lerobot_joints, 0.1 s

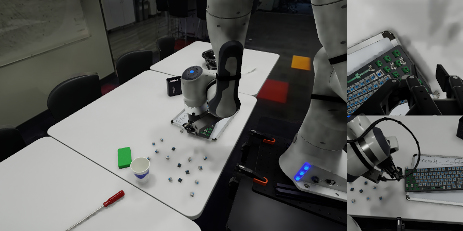R joints 23 31 -29 -148 -33 176 61, 404 -73 83, -1 -27 -96, 52 82 -23, 34. Camera 154 567 689, 41 -68 -60, -87 -50 -2
{"j1.pos": 23.1, "j2.pos": 31.2, "j3.pos": -28.7, "j4.pos": -148.0, "j5.pos": -32.9, "j6.pos": 175.6, "j7.pos": 61.2, "grip.pos": 39}

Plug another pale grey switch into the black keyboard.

{"j1.pos": 20.1, "j2.pos": 25.9, "j3.pos": -24.7, "j4.pos": -151.5, "j5.pos": -37.9, "j6.pos": 173.2, "j7.pos": 49.9, "grip.pos": 38}
